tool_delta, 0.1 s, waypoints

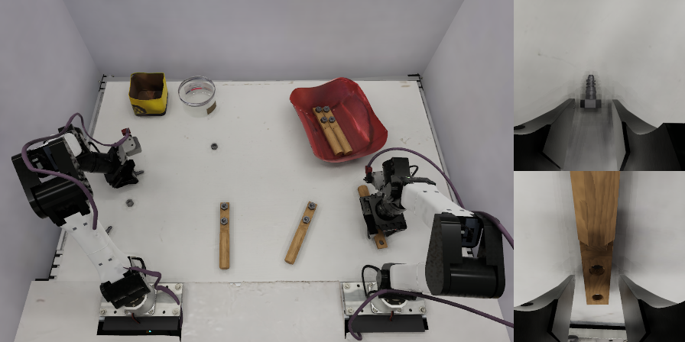R 338 956 337, -2 99 11, 99 1 16, 48. L -375 959 526, 62 71 32, 47 0 -88, 42. Camera 978, 0 87 49, 100 0 0

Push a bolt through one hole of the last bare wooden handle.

R500500499500500500501 L498500497499500500501
